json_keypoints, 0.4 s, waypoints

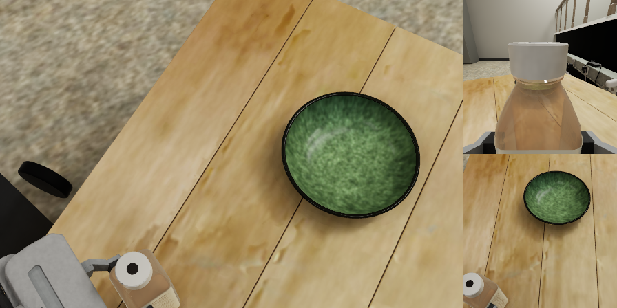R 411 -45 143, 50 79 -35, 84 -54 0, 56. Camera 561 -105 791, -15 37 -92, 93 37 0
{"arm": {"points": [350.8, -139.5, 185.3, 379.3, -24.3, 143.4, 443.3, -65.3, 143.2]}}

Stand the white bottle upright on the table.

{"arm": {"points": [350.9, -139.4, 173.3, 381.1, -25.3, 131.3, 441.9, -64.3, 131.1]}}
